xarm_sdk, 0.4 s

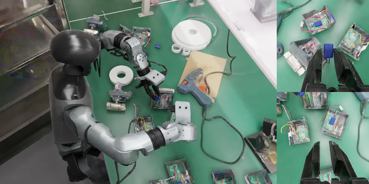R 320 -176 132, 10 58 -81, 94 -32 -12, 15. L 298 -19 107, 27 -57 -78, -90 -43 0, 19. Camera 74 -572 972, 15 56 -82, 96 -27 0
right.set_servo_cartesian([320.0, -176.1, 131.9, -171.9, -34.8, 66.6])
right.set_gripper_position(157)
left.set_servo_cartesian([298.3, -18.6, 106.5, 179.7, -39.1, -64.5])
left.set_gripper_position(195)

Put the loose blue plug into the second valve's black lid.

right.set_servo_cartesian([320.0, -176.2, 131.9, -171.9, -34.9, 66.6])
right.set_gripper_position(171)
left.set_servo_cartesian([282.6, -46.8, 107.0, 178.7, -41.9, -66.6])
left.set_gripper_position(0)
